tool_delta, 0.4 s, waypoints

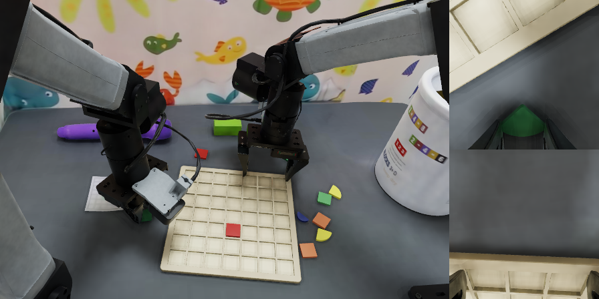R 115 499 445, -6 99 -15, 100 5 -6, 84. L -112 506 347, 11 99 -9, -54 -2 -84, 32. Camera 521, 5 70 71, 100 -6 0

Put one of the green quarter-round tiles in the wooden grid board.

R497516525494495500499 L510488468507496486495
